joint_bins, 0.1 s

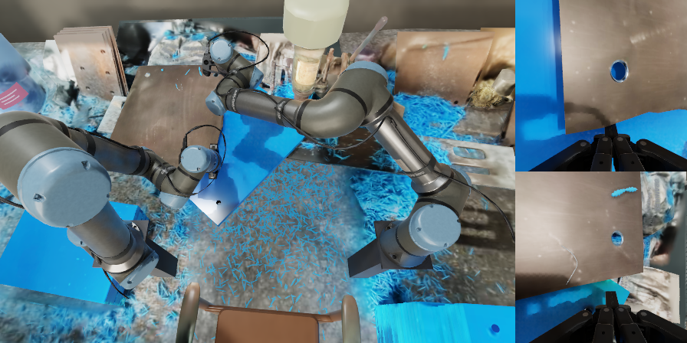R joints -34 -148 -53 -52 66 -33, 706 130 63, 51 2 -86, 86 -9 50, 1. L joints -127 -99 -146 -1 104 -121, 301 166 35, 46 -2 -89, 89 -4 46, 1. Camera -228 -15 1005, 45 2 -89, 1 -100 -2

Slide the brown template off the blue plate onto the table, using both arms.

125 123 133 136 125 124 0 128 128 128 128 128 128 0
